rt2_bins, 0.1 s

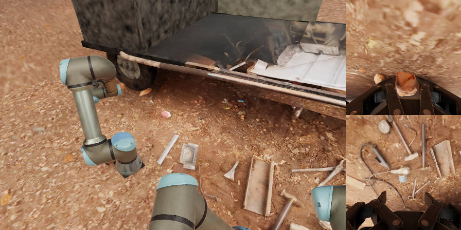R 376 -470 423, 49 -2 -87, 3 100 -1, 88. L 250 982 82, 71 16 -68, -22 98 1, 47. Camera -256 -338 1103, 45 57 -69, 79 -62 0

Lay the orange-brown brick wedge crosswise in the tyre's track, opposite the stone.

0 128 128 128 128 128 128 0 122 149 125 128 127 131 234
